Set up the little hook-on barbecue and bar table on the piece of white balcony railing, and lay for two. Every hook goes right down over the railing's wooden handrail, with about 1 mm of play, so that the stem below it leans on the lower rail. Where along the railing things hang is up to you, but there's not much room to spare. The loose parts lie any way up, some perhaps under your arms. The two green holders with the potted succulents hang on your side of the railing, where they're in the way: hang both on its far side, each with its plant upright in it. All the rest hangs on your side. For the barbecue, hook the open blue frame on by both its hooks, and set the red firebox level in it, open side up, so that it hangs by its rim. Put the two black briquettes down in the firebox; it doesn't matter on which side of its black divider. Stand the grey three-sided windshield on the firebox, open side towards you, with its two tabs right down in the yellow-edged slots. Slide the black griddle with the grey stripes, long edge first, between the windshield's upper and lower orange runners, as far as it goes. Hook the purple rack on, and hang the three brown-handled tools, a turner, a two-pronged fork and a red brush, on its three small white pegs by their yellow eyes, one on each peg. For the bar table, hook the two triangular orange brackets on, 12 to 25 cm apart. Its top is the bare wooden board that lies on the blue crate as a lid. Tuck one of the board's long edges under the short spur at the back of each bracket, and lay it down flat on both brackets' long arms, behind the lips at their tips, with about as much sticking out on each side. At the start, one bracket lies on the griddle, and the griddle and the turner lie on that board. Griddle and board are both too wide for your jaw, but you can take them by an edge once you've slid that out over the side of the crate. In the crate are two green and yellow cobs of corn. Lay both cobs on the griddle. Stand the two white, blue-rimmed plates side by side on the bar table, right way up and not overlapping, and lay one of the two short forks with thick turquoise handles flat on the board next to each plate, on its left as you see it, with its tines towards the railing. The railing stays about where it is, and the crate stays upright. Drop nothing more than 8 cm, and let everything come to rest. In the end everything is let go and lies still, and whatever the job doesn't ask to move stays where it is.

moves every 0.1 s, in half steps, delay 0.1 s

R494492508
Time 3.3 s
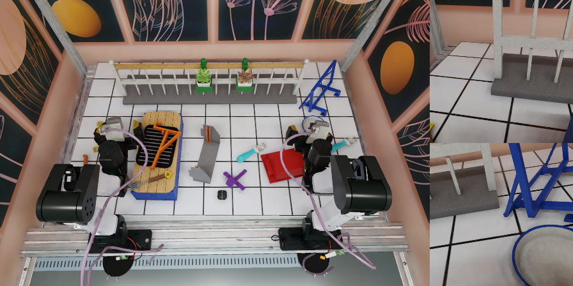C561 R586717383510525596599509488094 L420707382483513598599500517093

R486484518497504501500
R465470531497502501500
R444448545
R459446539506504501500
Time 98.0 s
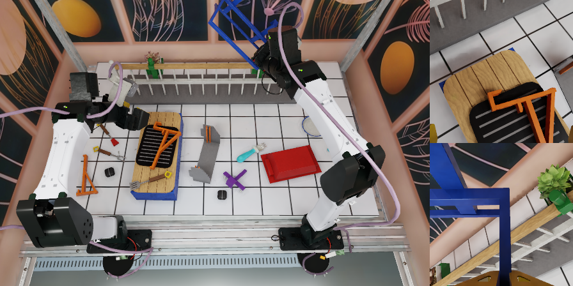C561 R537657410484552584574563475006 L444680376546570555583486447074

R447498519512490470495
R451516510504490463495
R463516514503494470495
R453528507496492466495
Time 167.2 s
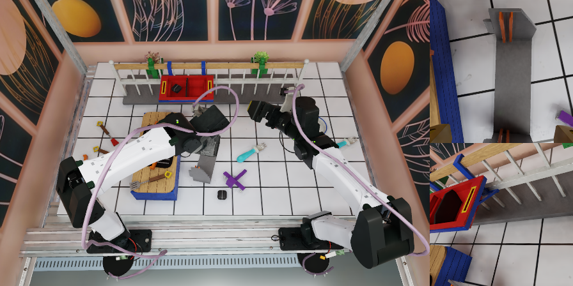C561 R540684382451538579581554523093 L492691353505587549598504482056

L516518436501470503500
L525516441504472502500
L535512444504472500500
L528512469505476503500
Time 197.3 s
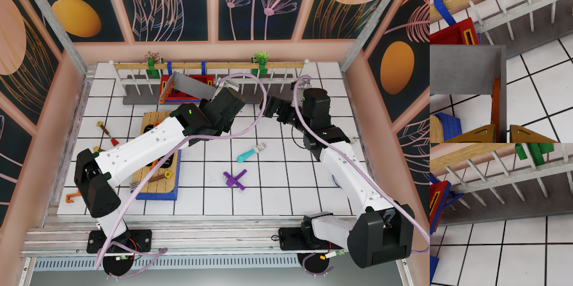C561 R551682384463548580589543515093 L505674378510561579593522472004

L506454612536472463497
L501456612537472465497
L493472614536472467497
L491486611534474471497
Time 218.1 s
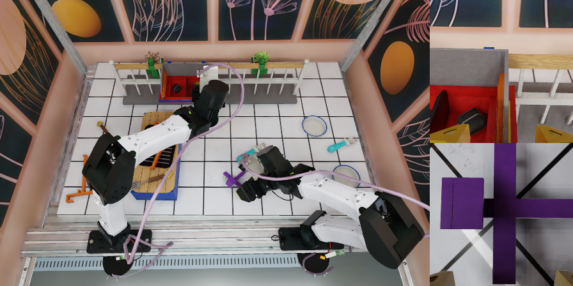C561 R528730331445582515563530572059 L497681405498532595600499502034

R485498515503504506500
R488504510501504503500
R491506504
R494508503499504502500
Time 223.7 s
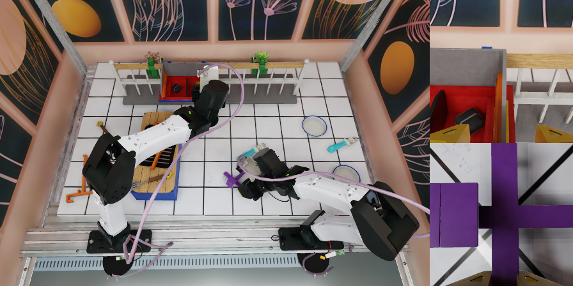C561 R527734331446583514564530570013 L498680405501532595600498500034

R499430497493500501490 L486468484521534486500
R495410502489498503490 L469454470526538489500
R494404494486498506490 L466434461533540486500
R498420492486498504490 L476426464534536484500
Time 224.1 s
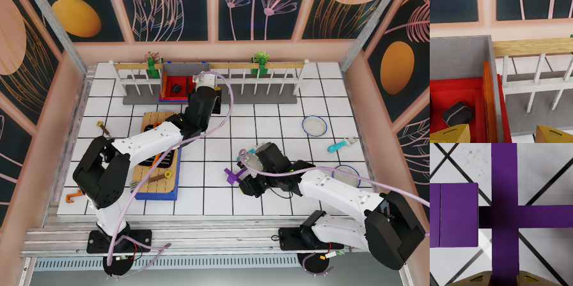C561 R527726331445583514564531570013 L497684403514532594599497486034

R497420489485496503490 L479432464534536484500
R497416489482496504490 L478446461533536486500
R494414494484496505490 L473458461528534490500
R490412497486494506490 L473462458531534489500
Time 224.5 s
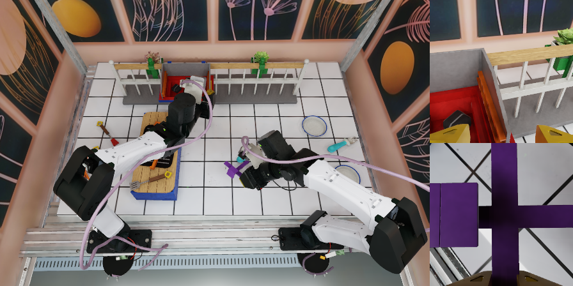C561 R526711332443582510564536567013 L493680398532521592595494468034

R491416495482494504490 L474460455533536488500
R490418497483494502490 L474466452533536488500
R489414499482496504490 L473470449533536488500
R490412497484496505490 L473472449535538489500
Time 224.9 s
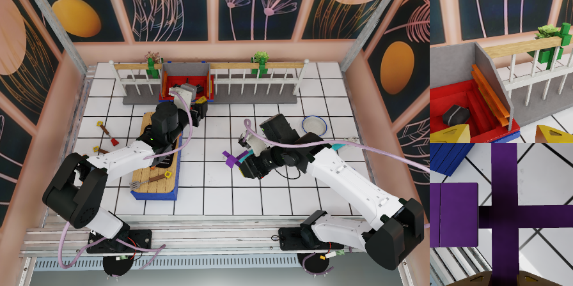C561 R525699334441580507563540566013 L489682393545515588589494456034

R492412498484496505490 L473476445535538489500
R489410499486496506490 L472490446532534492500
R488412498485494508490 L476500448527532492500
R488412498485494508490 L476512451523532494500
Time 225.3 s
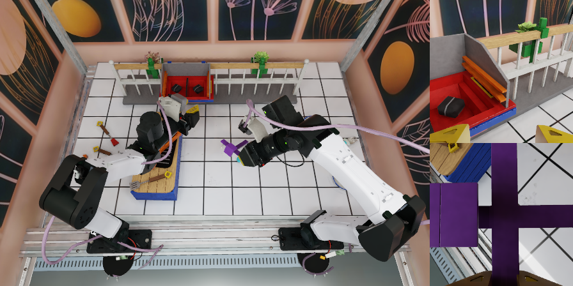C561 R523683336438578505562545565013 L484687388559507580581495441034

R482414504483494511490 L472516460518524496500
R476416510484494514490 L469528465512516499500
R477432508484494514490 L474524468508510502500
R468446521482494520490 L482510474509506500500
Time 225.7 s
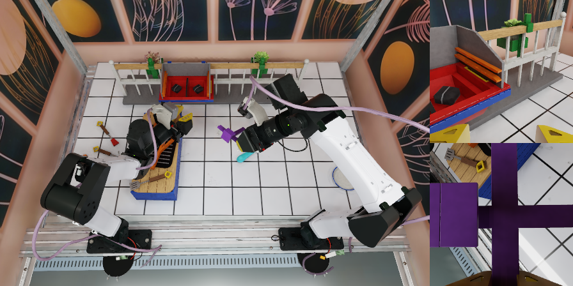C561 R520669339434575502559550563013 L480691384567503575575496434034

R459454535482492525490 L490502481509504500500
R459462535485494524490 L490500485507502499500
R453474545485492528490 L489504487
R447482553484492534490 L489506487
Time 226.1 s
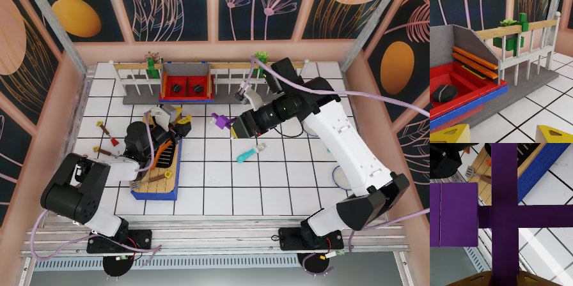C561 R516664345429570498555558560013 L480691383568502573573497432034

R447480560486494535490 L489506487
R442490571482496538490 L490504490
R441492573479496539490 L494498494
R447488565483496536490 L496494498
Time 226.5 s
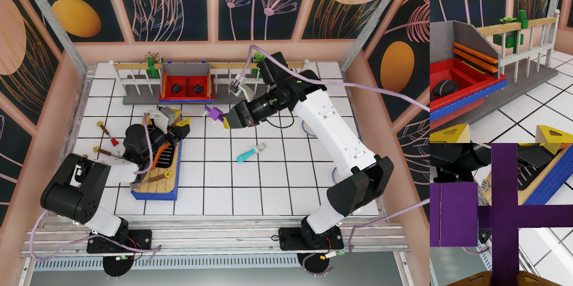C561 R510667353421560490547570554013 L479692381568502573573498432034

R446494566478494536490 L499496497
R444496567477494540490
R450494559479494534490
R448506558475494534490
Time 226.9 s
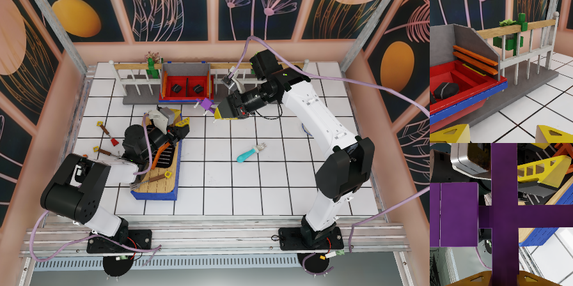C561 R503670362414548483537582544013 L478692381568501573573498432034

R446512559473494533490
R451506553476494532490
R456512552478494529490
R462508545479494527490
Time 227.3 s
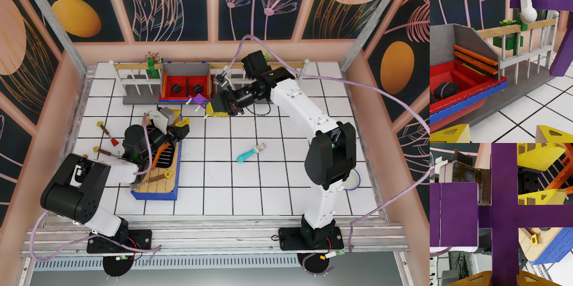C561 R497676370410536478528590533013 L478692381568501573573498432034

R466508543481492524490
R471510537482494520490
R479510532487494516490
R484504525491496513490
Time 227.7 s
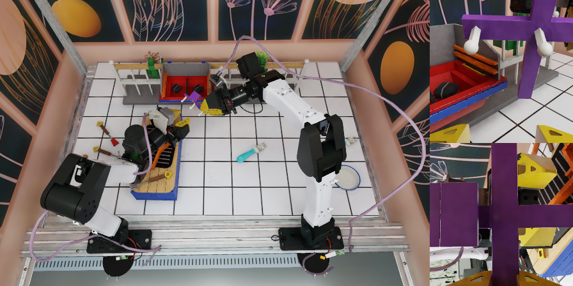C561 R493680375407528474522594525013 L478692381568501573573498432034

R486506522492496511490
R488508523493498510490
R489512521494498508490
R489514521492498507490
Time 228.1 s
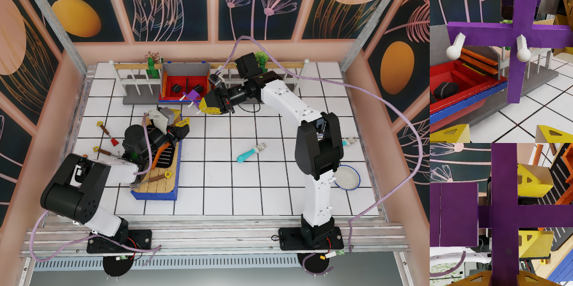C561 R491681377407525474520595523013 L478692381568501573573498432034

R490520519490498506490
R491520516490496506490
R493516512493496505490
R494510511493496505490
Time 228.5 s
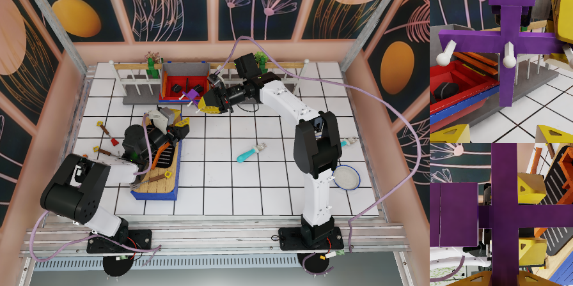C561 R491682378407525474520596521013 L478692381568501573573499432034

R495506509494496506490
R495506509494496506490
R495506509494496506490
R495504509495496504490
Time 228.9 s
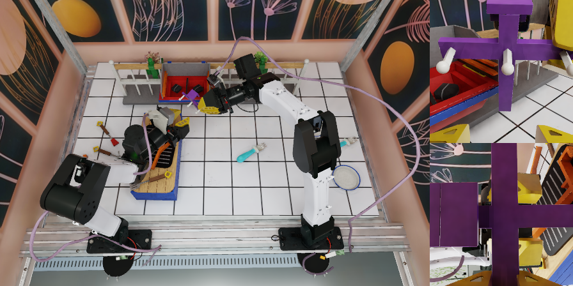C561 R490683378407524474519596520013 L478692381568500573573499432034

R496496507
R499490502
R501492498
R502496496
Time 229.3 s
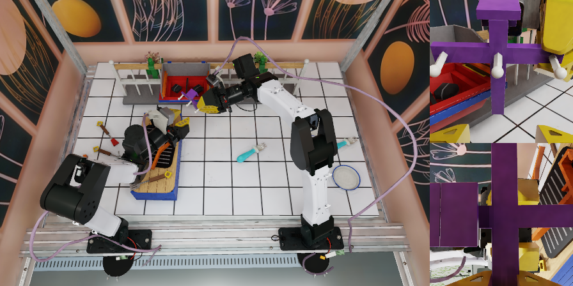C561 R490684380406522472517597519014 L478692381568501573573499432034

hold
hold
hold
hold
hold
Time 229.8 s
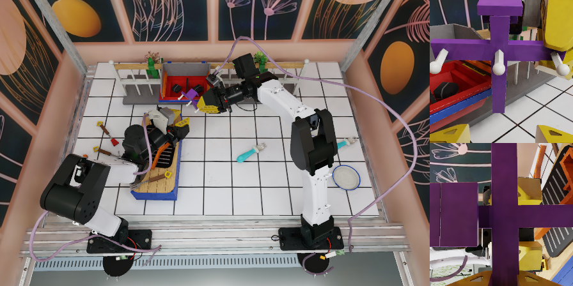C561 R490684380407522472517597518014 L478692381568501573573498432034

hold
hold
hold
L512494520500496500500
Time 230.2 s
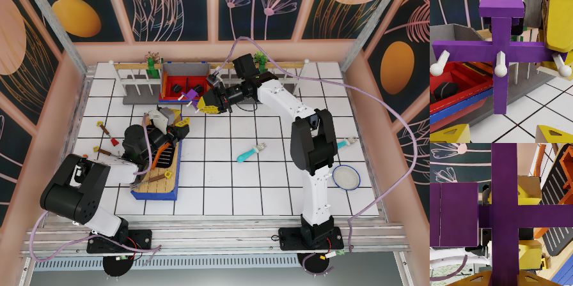C561 R490684379407522472517597518014 L478692381568501573573498432034

L522488535497494501500
L519486540497492501500
L526486545500494500500
L525498543
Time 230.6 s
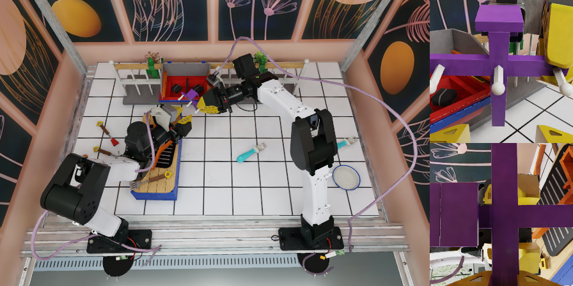C561 R490684379407522472517597518014 L480690383568501573573498432034

L525506543
L525506538
L520502535
L515504531
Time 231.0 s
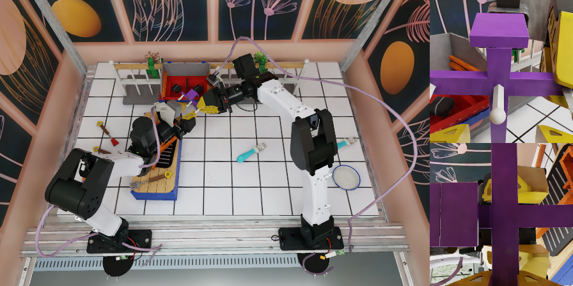C561 R490684379407522472517597518014 L483689386568501574574498432034

L512508529500498500500
L512514529
L513516530
L513508527
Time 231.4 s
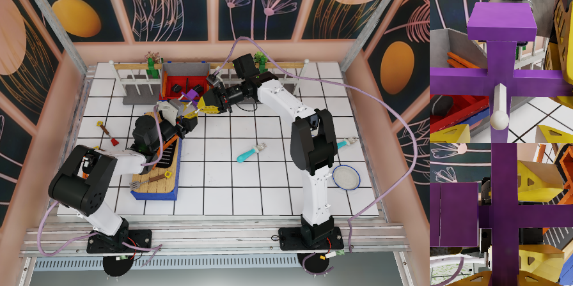C561 R490684379407522472517597518014 L485692388567503574574498433034

L512496524506500497500
L509486521509500496500
L510480519509500496500
L510480519509500496500
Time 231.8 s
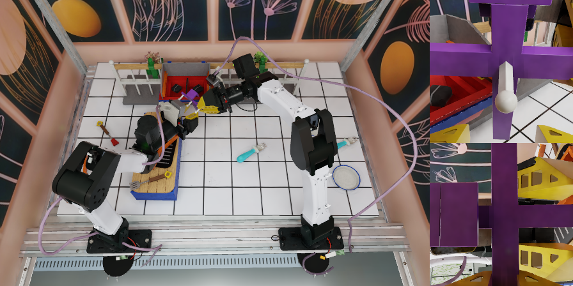C561 R490684379407522472517597518014 L485694389567506574574497433034

L510482519509500496500
L508484515509500496500
L503492506
L502496501
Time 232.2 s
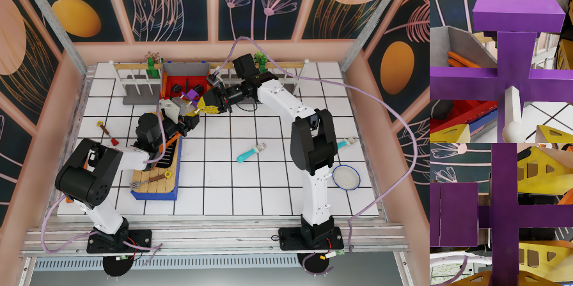C561 R490684379407522472517597518014 L486693391567502574574498433034

hold
hold
hold
hold
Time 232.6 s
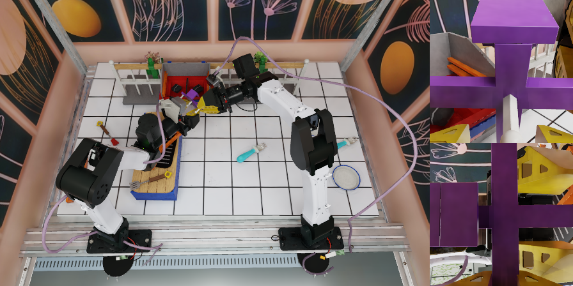C561 R490684379407522472517597518014 L486692391568500574574499432034

hold
hold
L499502502497498501465
L499502502497498501465
L500502500497500501486
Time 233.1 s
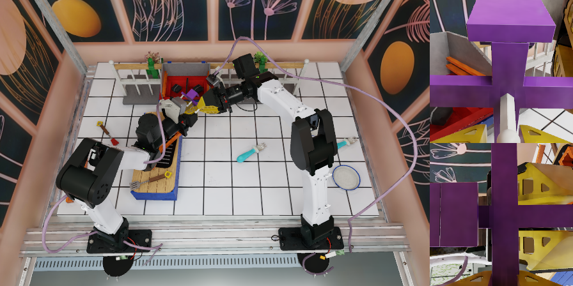C561 R490684379407522472517597518014 L486692391568500573573499432013

L496502503497498501489
L496502503497498501489
L496502503497498501489
L496502503
L496502503
L496502503
hold
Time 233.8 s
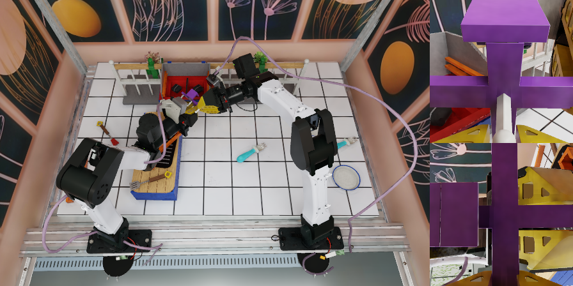C561 R490684380407522472517597518013 L487692391568501573573499432011

R498500499502500501516
R498500499502500501516
R498500499502500501513
L502492496
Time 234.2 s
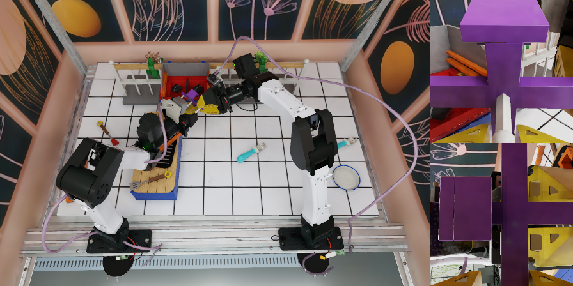C561 R490684380407522472517597518028 L486693391567503574574498433011

L502488496
L502488496
L502488496
L502488496
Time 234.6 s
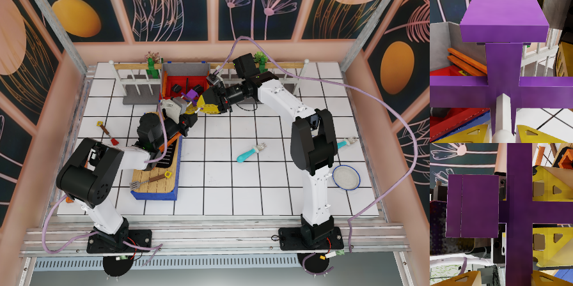C561 R490684380406522472517597519028 L486694392567503574574497433011

L502490496
L502490496
L502490496
R502502496 L502490496
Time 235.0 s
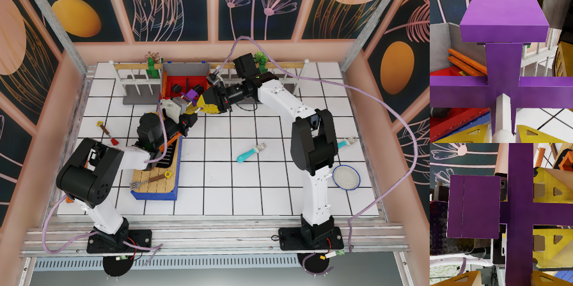C561 R490683380406522473517597520028 L486693392567503574574498433011

R501504498 L502492496
R501504498 L501494498
R501506498 L501496498
R501506498
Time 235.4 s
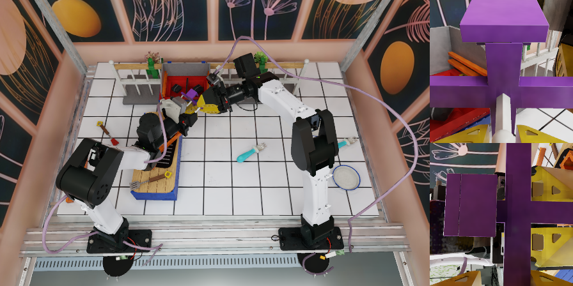C561 R490683380406522473517597520028 L486693392567502574574498433011

R501504498
hold
hold
hold
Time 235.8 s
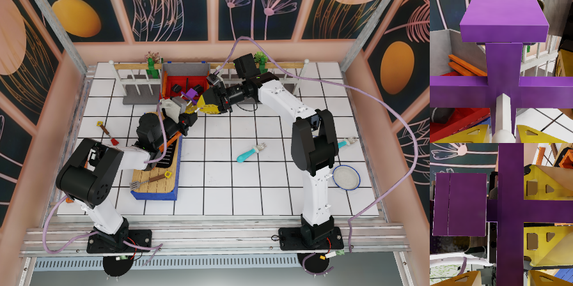C561 R490683380406522473517597520028 L486692392567501574574498433011

R509504496492498498500
R517506493488498496500
R529504493488496496500
R539496498494496499500
R546488507 L498504499
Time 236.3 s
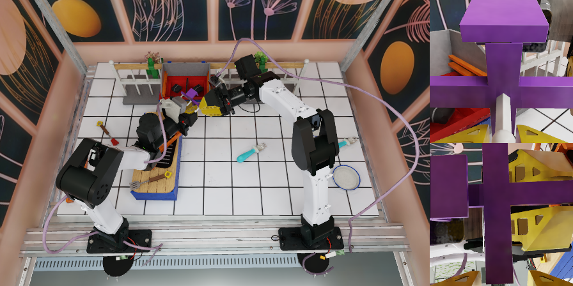C561 R493684378407523472520597515028 L486692392567501574574498433011

R550492509496496503500 L497508501497500501490
R541502517498498504500 L479516493488492505490
R531512523500498504500 L460526485480486507490
R516520517 L435528477474476511490
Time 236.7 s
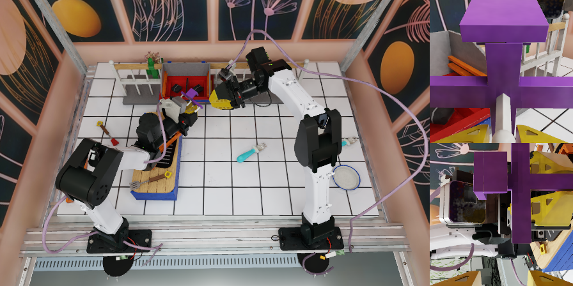C561 R500678381406524474519596520028 L486691391567501574574498433011

R503520511497496505500 L413534476466468513490
R497520505494496503500 L401534477463462514490
R497518505494496503500 L401534472462462516490
R496520507492496502500 L412542473460464515490
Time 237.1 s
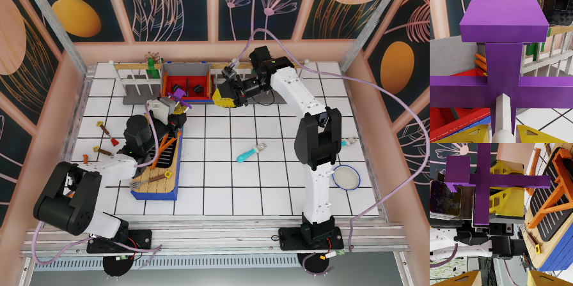C561 R502678382406524474518596522028 L475685386558506581581497442011

R496518507494496503500 L417536478464466512490
R495518504492498502500 L419530482467466512490
R497512501 L420520484470468509490
L421504499478468507490
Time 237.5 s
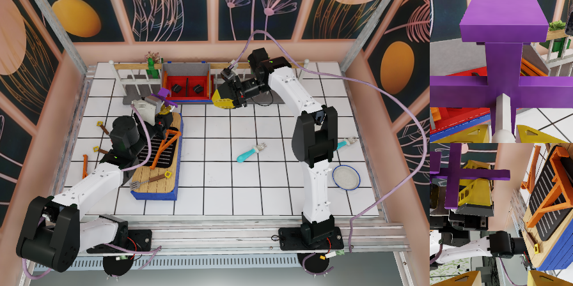C561 R502681383406522472517596520028 L464681381547513588588496454011

L421488517484468505490
L432484525487472502490
R500504500 L436500543486474504490
R500504500 L438520556484474505490
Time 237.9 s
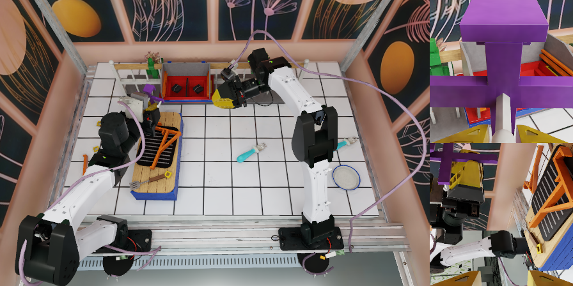C561 R502680383406521472516597519028 L454677382535516592594496465011

R500504500 L439536567480474503490
R500504500 L439544576480474503490
R500504500 L437536580485474503490
R502504501 L434524580491474504490
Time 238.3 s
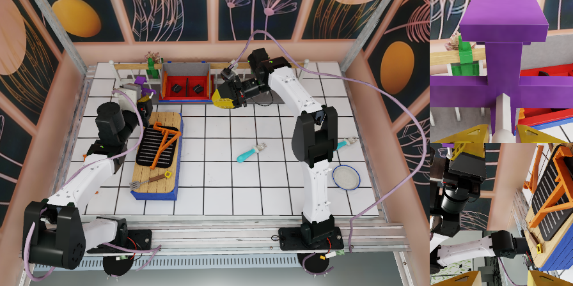C561 R502680383406521472516597519028 L446680391526522594597496475011

R500504500 L433518582494474503490
R500504500 L433520582494474503490
L432522584493474505490
L431528581491474504490
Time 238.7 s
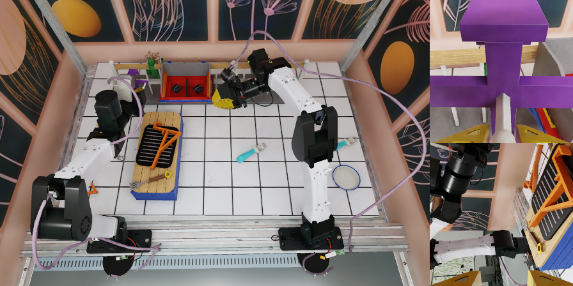C561 R502681383406521472517597518028 L437683402516527595599496485011

L431532581488474505490
L435536574488476505490
L449542575486480504490
L460548570486484504490
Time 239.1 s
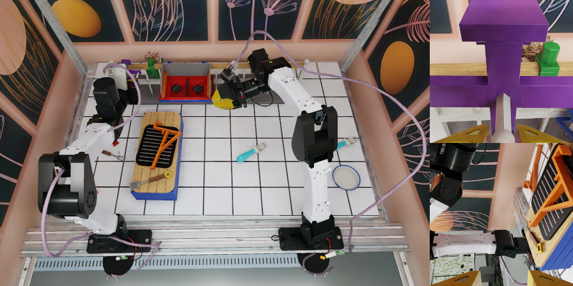C561 R502681383406521472517597518028 L429685414506529596600497494011

L469550563486486504490
L474548552487488502490
L477542547490490502490
L480538541492492502490
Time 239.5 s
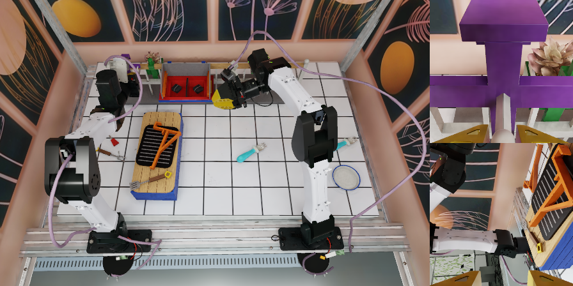C561 R502681383406521472517597518028 L428688422503531595600497497011

L480536537492492502490
L481534531492492502490
L479532530495492502490
L479532530495492502490
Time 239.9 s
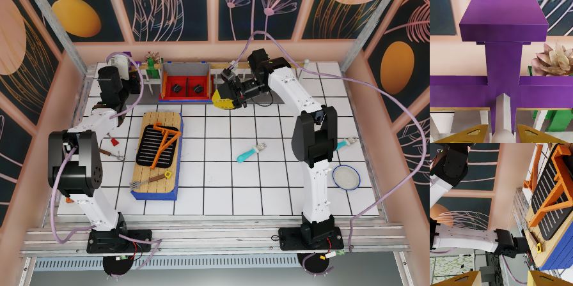C561 R502681383406521472517597518028 L427689426503531595600497497011

L481536531495492502490
L480534533495492502490
L481528526496492503490
L481522522496492503490
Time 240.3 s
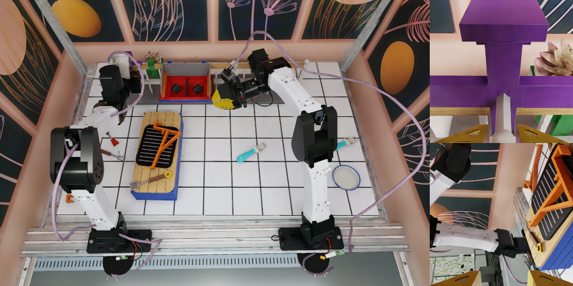C561 R502681383406521472517597518028 L427691429503532595600497497011

L482522517496492503490
L482520517497492501490
L482522517496492503490
L482522517496492503490
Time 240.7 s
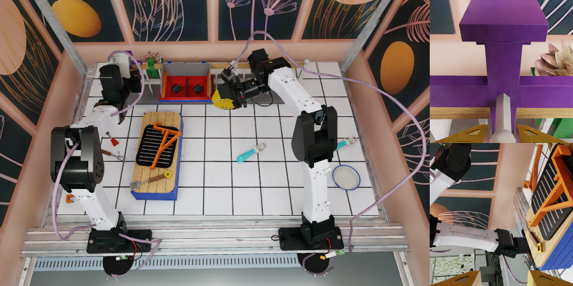C561 R502681383406521472517597518028 L427691429503532595600498498011

L483522511497494501490
L486516506
L492504502
hold
